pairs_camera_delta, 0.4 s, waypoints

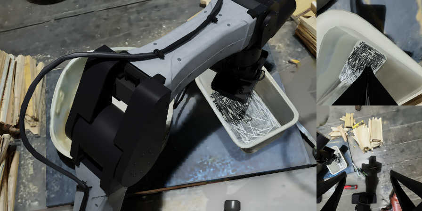R 353 -77 422, 17 -6 98, 99 -2 -17, 98. L 153 -29 726, 13 40 91, 48 -83 29, 3. Camera 719, -17 -42 -89

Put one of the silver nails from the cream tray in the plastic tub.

R: position x=+0 y=+0 z=+0 | L: position x=+0 y=+8 z=+9 rotation rx=-1.2 ry=-1.4 rz=-1.5 grip=-3
